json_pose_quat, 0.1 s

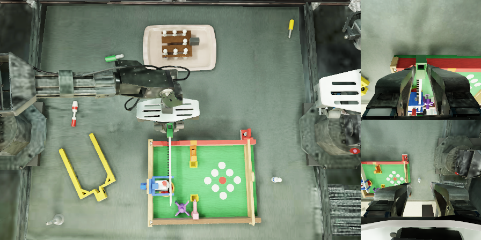R 0 -297 337, -1 0 -100, 0 -100 0, 35. L 5 12 76, -27 -3 -96, 4 -100 2, 16. Camera -116 -4 858, 18 -2 -98, 0 -100 2
{"right": {"position": [0.000, -0.297, 0.337], "rotation": [0.000, 1.000, 0.002, -0.003], "gripper": 0.035}, "left": {"position": [0.005, 0.012, 0.076], "rotation": [0.013, 0.990, 0.019, -0.137], "gripper": 0.016}}

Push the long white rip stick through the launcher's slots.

{"right": {"rotation": [0.001, 1.000, 0.002, -0.003], "gripper": 0.036}, "left": {"position": [-0.004, 0.012, 0.075], "rotation": [0.013, 0.990, 0.019, -0.136], "gripper": 0.000}}
